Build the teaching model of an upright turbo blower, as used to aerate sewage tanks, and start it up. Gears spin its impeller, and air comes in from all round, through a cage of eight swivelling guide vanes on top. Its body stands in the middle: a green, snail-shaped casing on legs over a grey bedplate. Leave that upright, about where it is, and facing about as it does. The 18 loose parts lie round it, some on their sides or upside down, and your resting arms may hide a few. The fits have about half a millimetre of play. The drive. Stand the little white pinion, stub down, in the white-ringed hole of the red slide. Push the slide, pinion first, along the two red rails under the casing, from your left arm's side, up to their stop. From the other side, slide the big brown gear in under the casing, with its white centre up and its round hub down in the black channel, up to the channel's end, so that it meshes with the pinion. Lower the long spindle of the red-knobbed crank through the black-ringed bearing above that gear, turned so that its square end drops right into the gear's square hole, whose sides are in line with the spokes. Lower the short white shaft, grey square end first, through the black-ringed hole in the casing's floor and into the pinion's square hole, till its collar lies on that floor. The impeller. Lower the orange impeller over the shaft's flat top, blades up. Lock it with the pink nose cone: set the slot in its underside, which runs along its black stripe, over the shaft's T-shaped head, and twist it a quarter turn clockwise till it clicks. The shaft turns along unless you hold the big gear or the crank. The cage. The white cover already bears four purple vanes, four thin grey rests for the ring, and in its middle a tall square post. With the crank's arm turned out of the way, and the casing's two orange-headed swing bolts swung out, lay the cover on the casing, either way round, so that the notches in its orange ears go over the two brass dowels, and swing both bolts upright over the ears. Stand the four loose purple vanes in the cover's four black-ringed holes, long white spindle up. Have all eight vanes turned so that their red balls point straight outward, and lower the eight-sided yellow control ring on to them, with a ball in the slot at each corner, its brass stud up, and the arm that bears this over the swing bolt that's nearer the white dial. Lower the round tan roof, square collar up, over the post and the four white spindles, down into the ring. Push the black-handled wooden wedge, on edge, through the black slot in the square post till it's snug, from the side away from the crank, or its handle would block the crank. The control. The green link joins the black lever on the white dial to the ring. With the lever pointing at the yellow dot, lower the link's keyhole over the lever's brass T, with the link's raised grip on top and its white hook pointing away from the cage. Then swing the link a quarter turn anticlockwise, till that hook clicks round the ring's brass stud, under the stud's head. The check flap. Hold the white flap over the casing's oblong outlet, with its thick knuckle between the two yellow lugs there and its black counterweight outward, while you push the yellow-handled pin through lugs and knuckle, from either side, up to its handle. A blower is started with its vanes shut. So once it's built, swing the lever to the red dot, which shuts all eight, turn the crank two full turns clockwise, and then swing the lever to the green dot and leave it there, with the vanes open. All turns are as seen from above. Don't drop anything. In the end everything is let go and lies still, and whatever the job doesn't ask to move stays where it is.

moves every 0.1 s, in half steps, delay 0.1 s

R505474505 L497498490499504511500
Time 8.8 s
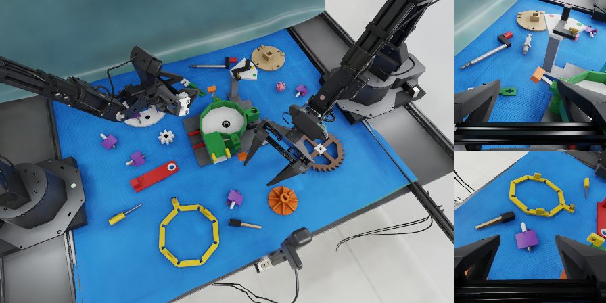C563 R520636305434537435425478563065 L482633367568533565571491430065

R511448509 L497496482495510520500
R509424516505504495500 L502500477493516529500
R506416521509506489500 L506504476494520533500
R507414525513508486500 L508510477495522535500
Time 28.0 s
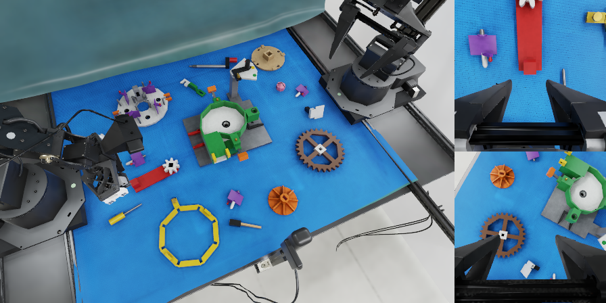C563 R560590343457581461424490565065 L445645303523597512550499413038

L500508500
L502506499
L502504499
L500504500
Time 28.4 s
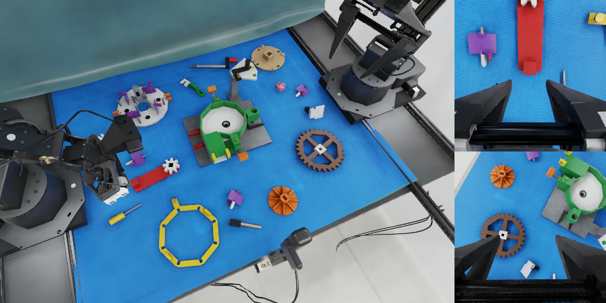C563 R560590343457581461424490565065 L445646303523597512552498414038

L500504500
hold
hold
hold
hold
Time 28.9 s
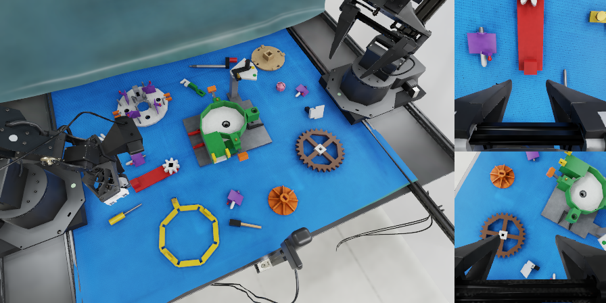C563 R560590343457581461424490565065 L444647303522597512551499414038

hold
L507522504
L512544507
L508540506
L504538505
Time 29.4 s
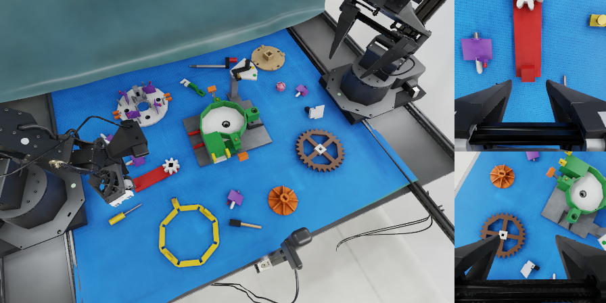C563 R560590343457581461424490565065 L446651303523597512550499413038

L504536507
L500530506
L498518507
L497512505
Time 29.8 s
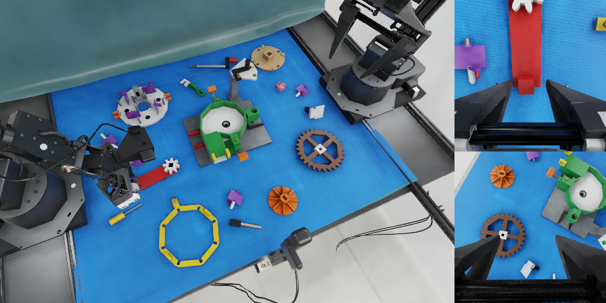C563 R560590343457581461424490565065 L448656304523597512550499413038

L495508504
L495504504
L493502504
L493502504
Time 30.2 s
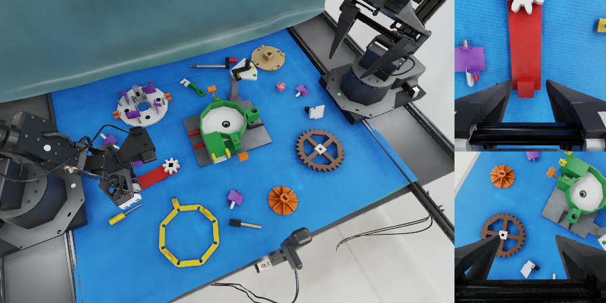C563 R560590343457581461424490565065 L448657304523597512550499413038

L493502504
L495500504
L497500503498498501462
L498500501498500501462
L498500501500500500476
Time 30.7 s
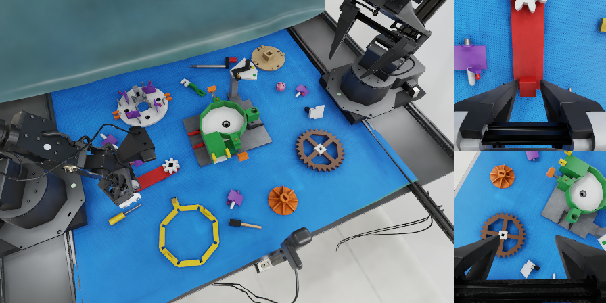C563 R560590343457581461424490565065 L448657305522597511551499414021

L498500501500500500484
L498500501500500500484
L500500500500500500484
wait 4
L502486499
L500476500
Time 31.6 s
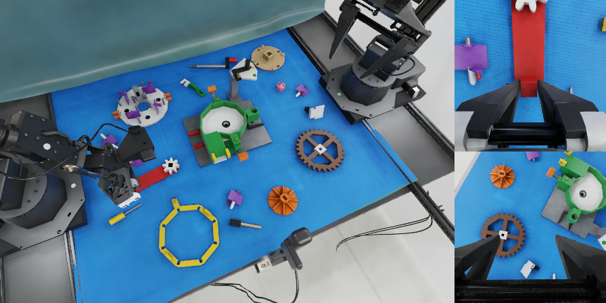C563 R560590343457581461424490565065 L447657305522597511551499414017

L502466501
L508462500
L513470501
L513482503
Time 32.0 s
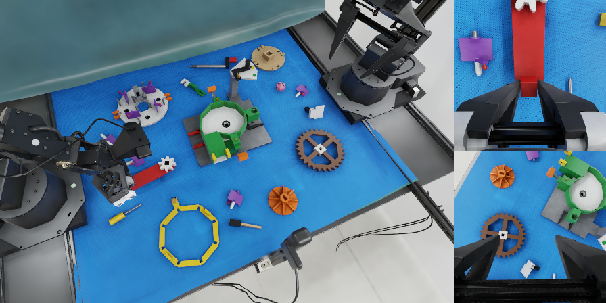C563 R560590343457581461424490565065 L446653304521597511551499414017

L513490503
L513492501
L513492501
L513492503
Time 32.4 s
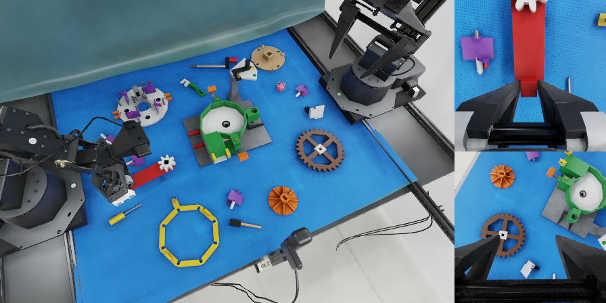C563 R560590343457581461424490565065 L446652304521597511551499414017

L511494501
L506498500
hold
hold
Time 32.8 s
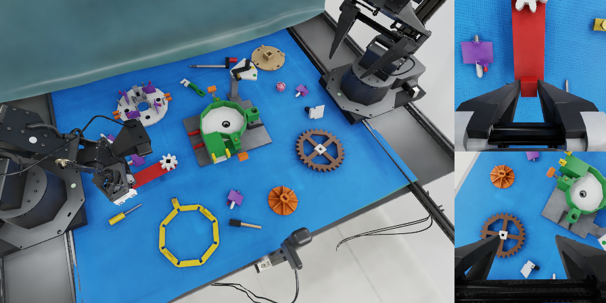C563 R560590343457581461424490565065 L447651305522597511551499414017

hold
L511484516501504502490
L519468530501508502490
L526464551499508502490
L530468562496510501490
L530476573496510499490
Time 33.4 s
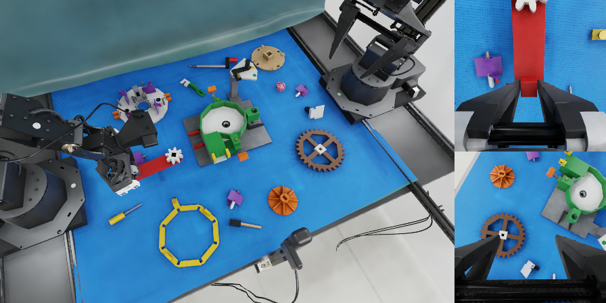C563 R560590343457581461424490565065 L451647310522597510544500410017

L526484574496508499490
L518492551
L514502544498504499490
L511508541499506498490
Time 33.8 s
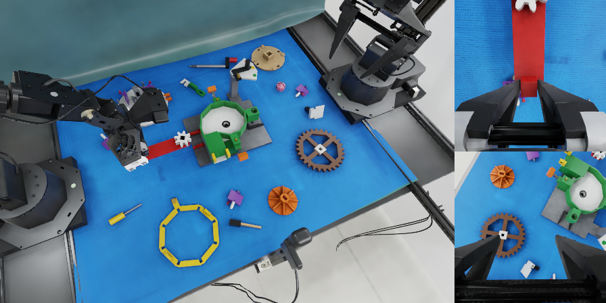C563 R560590343457581461424490565065 L455644321522597508538499408017

L510512543499504496490
L507508531
L504512515
L504516505
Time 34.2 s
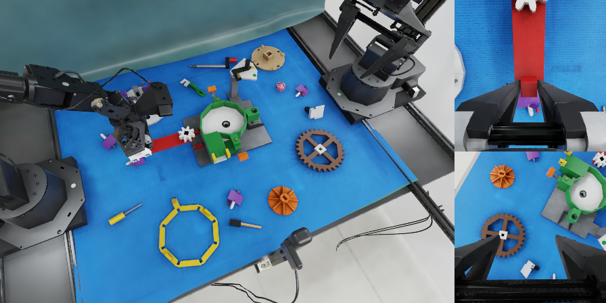C563 R560590343457581461424490565065 L456646327523597507535498406017

L502518501
L498516501
L495518497
L493520496
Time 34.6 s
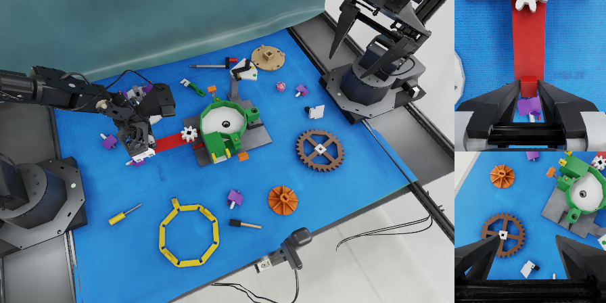C563 R560590343457581461424490565065 L457649328524597507535498406017

L490522494
L491518496
L491512496
L493508496
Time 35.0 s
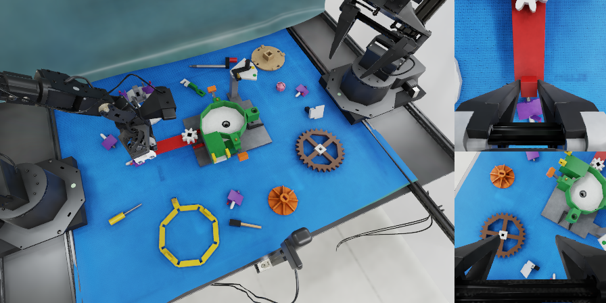C563 R560590343457581461424490565065 L457651328524597507535498406017

L491506496
L491506496
L490506494
L490506494
L493504498
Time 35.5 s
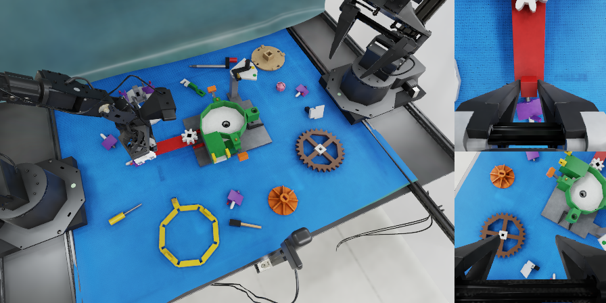C563 R560590343457581461424490565065 L457652328524597507535498406017

L496500499
hold
hold
hold
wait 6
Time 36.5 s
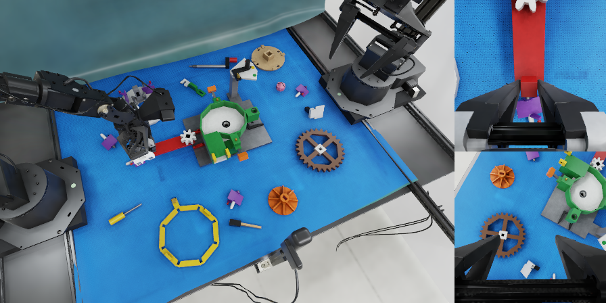C563 R560590343457581461424490565065 L456652328524597507536498407018

L502506499
L502514499499500504490
L502516499
L506516500
L513514503
L516510504
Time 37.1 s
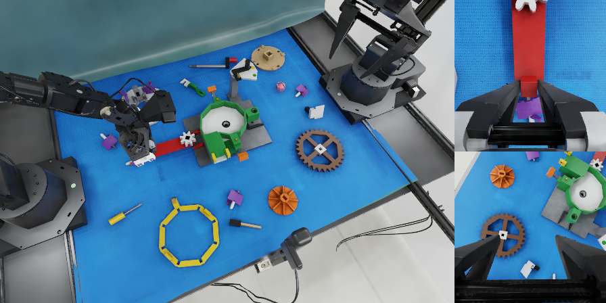C563 R560590343457581461424490565065 L456654328522597506536498407018

L513506503
L511502501
L508502500
L508502500
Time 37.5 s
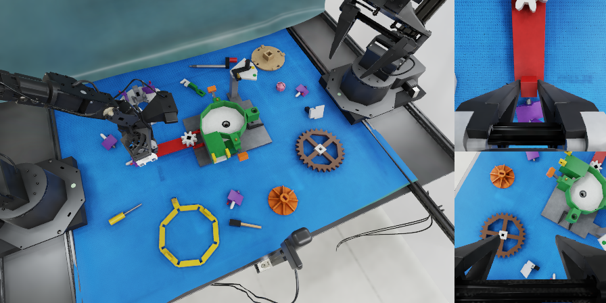C563 R560590343457581461424490565065 L457655328522597506536498407018

L508502500
L506500498
L504500499
hold
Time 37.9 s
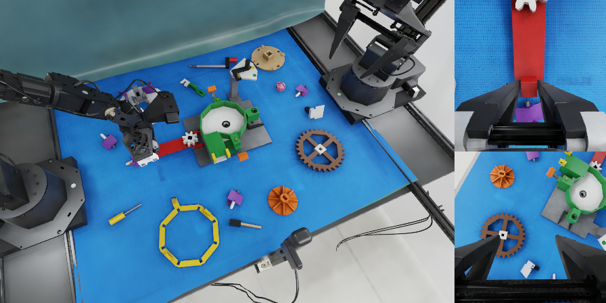C563 R560590343457581461424490565065 L457655328522597506536498407017

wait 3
L507498502
L512498505501500502490
L514500506
L516500506
